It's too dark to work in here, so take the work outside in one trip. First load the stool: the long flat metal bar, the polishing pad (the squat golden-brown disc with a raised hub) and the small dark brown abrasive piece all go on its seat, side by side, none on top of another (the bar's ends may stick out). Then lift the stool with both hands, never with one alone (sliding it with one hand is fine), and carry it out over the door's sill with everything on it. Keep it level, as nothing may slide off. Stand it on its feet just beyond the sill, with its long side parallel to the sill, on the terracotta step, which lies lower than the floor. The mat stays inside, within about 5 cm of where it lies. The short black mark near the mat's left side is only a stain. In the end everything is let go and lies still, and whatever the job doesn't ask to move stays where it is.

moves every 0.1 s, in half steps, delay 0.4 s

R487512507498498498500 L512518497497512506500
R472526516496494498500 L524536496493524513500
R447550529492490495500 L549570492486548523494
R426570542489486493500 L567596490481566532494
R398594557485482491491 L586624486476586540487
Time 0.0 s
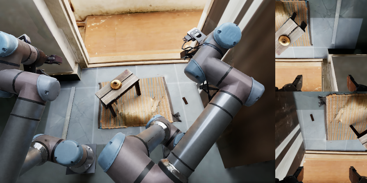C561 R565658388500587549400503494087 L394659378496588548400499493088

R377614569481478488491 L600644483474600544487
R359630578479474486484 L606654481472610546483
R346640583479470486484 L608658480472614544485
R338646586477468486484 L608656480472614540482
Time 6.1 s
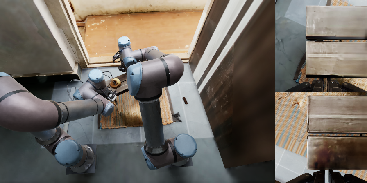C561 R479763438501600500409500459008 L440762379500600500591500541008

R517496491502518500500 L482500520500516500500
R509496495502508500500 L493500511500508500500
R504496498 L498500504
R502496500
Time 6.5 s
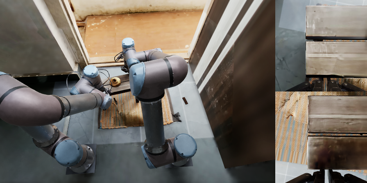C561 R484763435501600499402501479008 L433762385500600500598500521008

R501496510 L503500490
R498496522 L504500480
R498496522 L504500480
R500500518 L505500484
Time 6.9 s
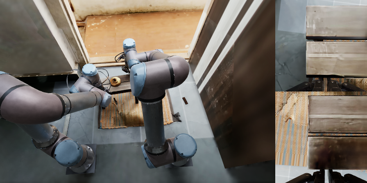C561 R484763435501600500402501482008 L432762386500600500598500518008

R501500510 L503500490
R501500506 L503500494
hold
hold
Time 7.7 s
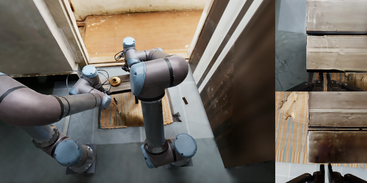C561 R484763437501600500402501482008 L433762384500600500598500518008

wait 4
R500470498 L500472500
R500438498 L500444500
R512386495 L494396501500494500500
R525340494 L488356503500490500500
R574338477500498500500 L462328503500468500500
R620346461500494500500 L438312502500448500500
R678432442500492500509 L401344503500418500511
R722518423500490500509 L375382505500394500511
R734580419500490500515 L361432506500382500519
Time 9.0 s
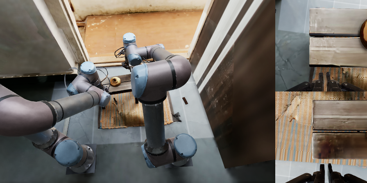C561 R486749437501600500402501482008 L432749384500600500598500521008

R732616420500490500515 L355470505500376500519
R724620420500490500513 L357492505500378500519
R716616423500490500512 L361500506500380500516
R714610423500490500513 L367502506500386500518
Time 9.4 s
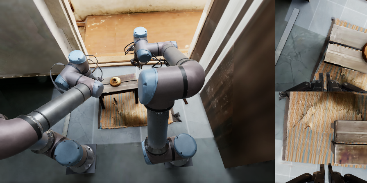C561 R508743430501600500402501479016 L420732385500600500585500553015

R712604425502490500511 L373500507500392500516
R712602425502490500513 L391498506500408500517
R712602425500490500512 L405498504500420500514
R712604423500492500512 L434498502500444500512
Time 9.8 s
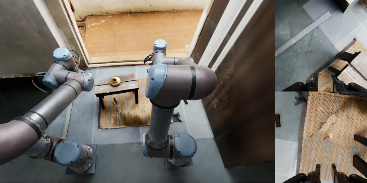C561 R536757421501600499403501475028 L404730385500600500548500588032

R712604425500492500512 L458498502500464500509
R705606426500492500513 L480500500500484500505
R699608429500492500511 L496500500500498500500
R666608439500492500512
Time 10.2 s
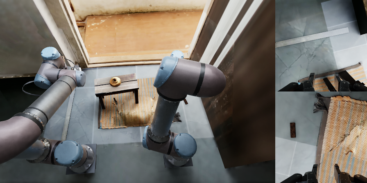C561 R562770413501600500404501471040 L391730386500600500512500599047

R635608450500494500510
R581592467500496500507
R538576483500498500506
R507542493
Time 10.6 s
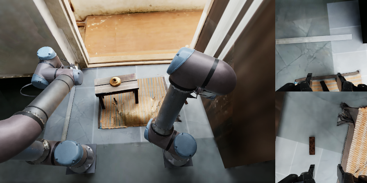C561 R586783405501600500405501468051 L389730386500600500505500600052

R490514501
R488500501
R488494503
R492494501
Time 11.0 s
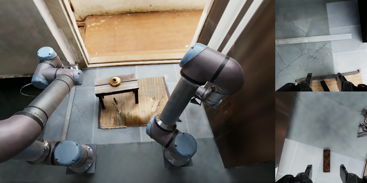C561 R596793401501600500406501466058 L389730386500600500507500600052

R494494501
R496496500
hold
hold
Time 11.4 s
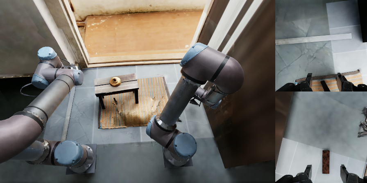C561 R595794401501600500406500466058 L389730386500600500507500600052

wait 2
R500526500
R500552500
R500584500
R500608500
R502600502
R502586500
R500550500
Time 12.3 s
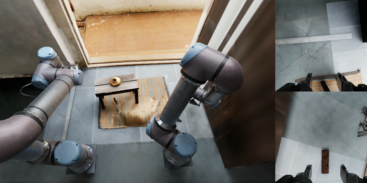C561 R594797401501600500406501466058 L389730386500600500507500600052

R500520500
hold
hold
R500498500500500502460
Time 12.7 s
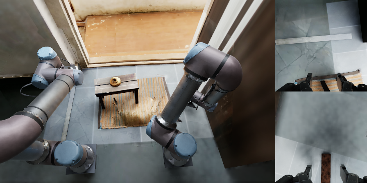C561 R594808401501600500406501466058 L389730386500600500507500600052

R500496500500500502460
R502498502500500500460
hold
R502500502500500500460
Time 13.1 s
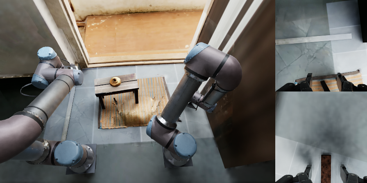C561 R594808401501600500406501466058 L389730386500600500507500600052

R502500502500500500472
R502468502500500500481
R502434500500500500481
R502408500500500500482
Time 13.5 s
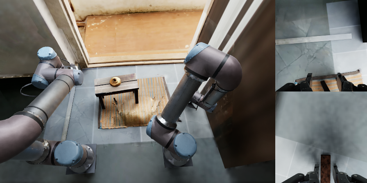C561 R594808401500600500406500466019 L389730386500600500507500600052

R500394498500500500483
R500428498500500500483
R500464500
R500490500
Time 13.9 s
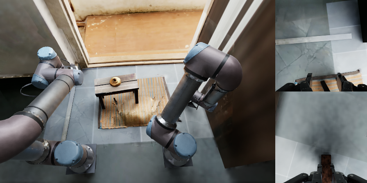C561 R594805401500600500406500466018 L389730386500600500507500600052

hold
hold
hold
hold
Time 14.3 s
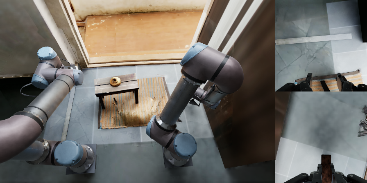C561 R594795401500600500406500466017 L389730386500600500507500600052

hold
hold
hold
hold
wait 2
